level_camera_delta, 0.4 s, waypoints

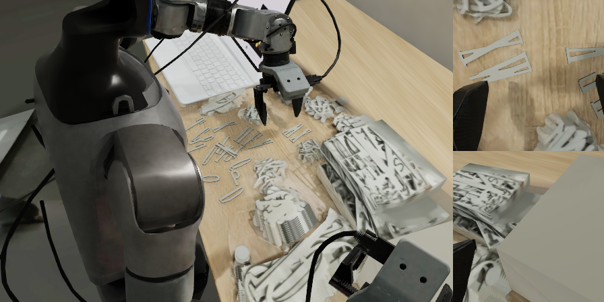R 206 451 237, 59 31 74, 77 6 -64, 82. L 107 576 631, 12 94 -33, -95 0 -32, 63. Camera 622, 0 73 68, 100 0 0

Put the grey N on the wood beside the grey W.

R500500500 L449493473492562498499
